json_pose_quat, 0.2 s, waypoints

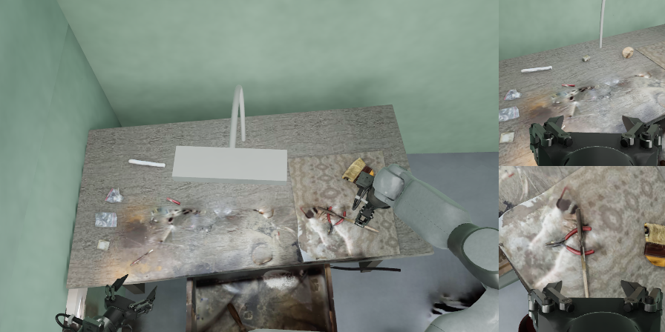R 564 -317 114, 11 3 -99, 90 -43 9, 89. L 291 324 221, 77 -24 -59, -29 -96 1, 89. Camera 65 9 1406, 45 3 -89, 5 -100 -1
{"right": {"position": [0.564, -0.317, 0.114], "rotation": [0.015, 0.845, 0.532, 0.056], "gripper": 0.089}, "left": {"position": [0.291, 0.324, 0.221], "rotation": [0.069, 0.883, -0.129, 0.446], "gripper": 0.089}}

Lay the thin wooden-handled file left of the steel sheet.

{"right": {"position": [0.571, -0.287, 0.093], "rotation": [0.033, 0.830, 0.555, 0.036]}}
